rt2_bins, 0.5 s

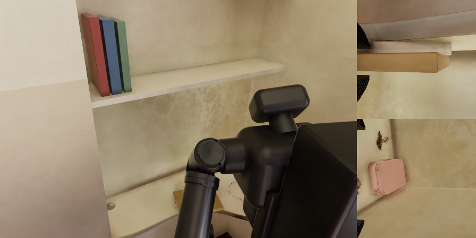R 262 -225 192, 95 13 -28, 13 -99 -2, 105. L 225 165 29, 100 -8 0, 0 0 100, 34. Camera -509 377 914, 87 -12 -48, -14 -99 0

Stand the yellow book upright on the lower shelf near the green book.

0 128 128 128 128 128 128 0 131 129 149 129 129 125 255
